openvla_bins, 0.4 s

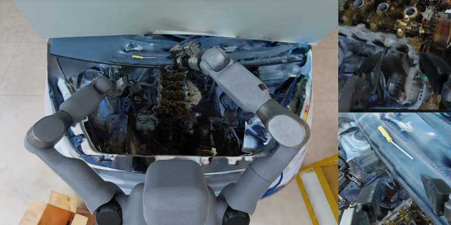R -22 -246 1010, -64 -18 75, 55 -78 29, 53. L -135 -90 1205, 61 10 79, 29 89 -34, 49. Camera 1986, 1 -46 -89

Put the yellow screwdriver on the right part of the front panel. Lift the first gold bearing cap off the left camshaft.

64 100 140 132 109 81 110 168 131 163 110 128 186 95
